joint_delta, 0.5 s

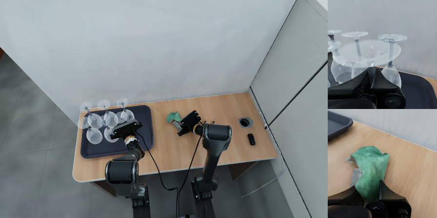R joints -17 108 -33 -63 -39 22, 368 -114 23, 66 43 -62, 56 -83 1, 25. L joints -9 85 -16 -33 -55 13, 347 211 155, 92 33 -21, 34 -94 1, 7. Camera -173 26 1047, 54 -4 -84, -11 -99 -3

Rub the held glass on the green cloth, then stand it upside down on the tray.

R500500500500500501475 L500534513532460473493
